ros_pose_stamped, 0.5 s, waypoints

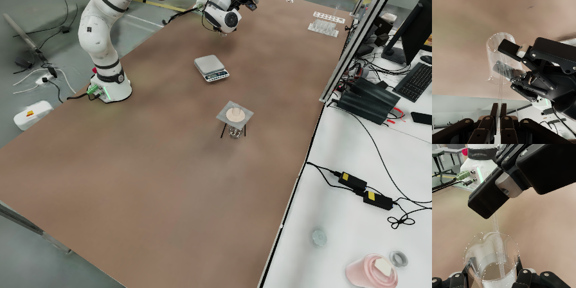R 263 182 96, -41 69 -59, 86 52 0, 53. L 253 198 185, -50 -64 -58, 69 -70 18, 6. Camera 854 -1153 880, -23 54 -81, 89 46 6
right_pose: {position: {x: 0.2627, y: 0.1815, z: 0.0961}, orientation: {x: -0.438, y: -0.776, z: -0.225, w: 0.394}}
right_gripper: {position: 0.0534}
left_pose: {position: {x: 0.2530, y: 0.1984, z: 0.1850}, orientation: {x: 0.838, y: 0.299, z: -0.384, w: 0.246}}
left_gripper: {position: 0.0064}

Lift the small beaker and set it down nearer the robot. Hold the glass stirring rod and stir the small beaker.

right_pose: {position: {x: 0.2597, y: 0.1795, z: 0.0990}, orientation: {x: -0.436, y: -0.777, z: -0.221, w: 0.397}}
right_gripper: {position: 0.0130}
left_pose: {position: {x: 0.2478, y: 0.1951, z: 0.1933}, orientation: {x: 0.837, y: 0.293, z: -0.395, w: 0.239}}
left_gripper: {position: 0.0000}
